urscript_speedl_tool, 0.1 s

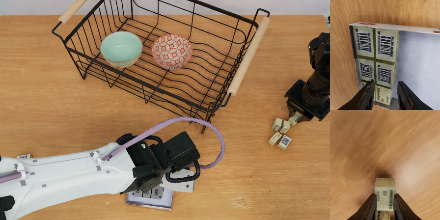R 350 692 371, 0 100 -3, 70 -2 -71, 19. L -32 683 215, 1 95 31, -11 31 -94, 27. Camera 721, 0 87 49, 100 0 0

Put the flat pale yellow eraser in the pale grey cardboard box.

speedl(in_tool([-0.259, -0.029, -0.056, -0.03, 0.24, -1.05]), a=5) # right
rq_move(221) # right
speedl(in_tool([-0.222, -0.060, -0.032, -0.01, -0.06, -1.56]), a=5) # left
rq_move(183) # left
